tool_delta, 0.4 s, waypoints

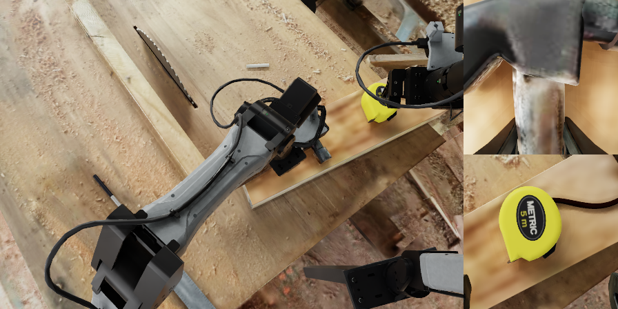R 350 534 312, 1 94 35, 100 0 -2, 97. L 111 637 232, 28 94 18, 54 0 -84, 31. Camera 701, 0 94 34, 100 0 0

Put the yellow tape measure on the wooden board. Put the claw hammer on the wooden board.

R504500493500502500501 L498503503498499501469
